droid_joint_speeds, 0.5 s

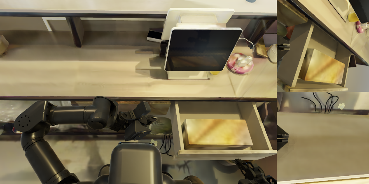R joints 67 -38 -62 -82 22 -63 30, 163 -581 -88, 73 24 -64, 67 -2 74, 0. L joints 86 139 93 -132 113 36 26, 335 -99 111, 28 -77 -58, -94 -34 0, 0. Camera -2 2 958, 51 -3 -86, -1 -100 2

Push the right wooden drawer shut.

[0.04, 0.00, 0.00, -0.01, 0.00, 0.02, -0.03, 1.00, 0.00, 0.00, 0.00, 0.00, 0.00, 0.00, 0.00, 1.00]
